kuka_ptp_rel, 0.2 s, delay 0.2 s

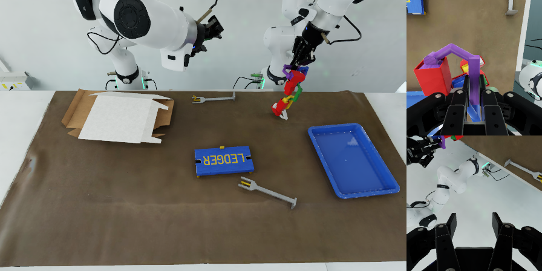R joints 17 23 8 -57 52 59 24, 398 1 454, -67 48 -57, 7 -72 -69, 56. L joints -8 -43 -3 -134 -13 93 80, 322 320 306, -1 -18 -98, -100 -7 2, 14. Camera 1041 -46 876, -58 3 -82, 2 100 2

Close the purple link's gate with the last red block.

R: GRIP(55.9)
L: PTP_REL {A1 -0.99, A2 1.18, A3 -2.47, A4 -1.85, A5 -1.64, A6 3.42, A7 -1.83}
L: GRIP(0.0)
